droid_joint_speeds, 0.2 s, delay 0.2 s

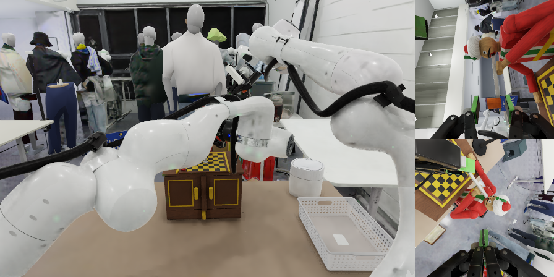R joints -2 28 28 -57 15 114 -126, 730 -98 430, 31 58 -76, 46 61 65, 1. L joints -58 49 7 -52 82 81 -10, 646 -8 345, 68 73 -1, -2 0 -100, 43. Camera -309 -22 623, 94 0 -33, 0 -100 -1

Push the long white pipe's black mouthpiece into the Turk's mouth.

[0.00, 0.00, 0.00, 0.00, 0.00, 0.00, 0.00, 0.99, -0.08, 0.13, -0.02, 0.21, 0.00, -0.11, 0.08, 0.49]
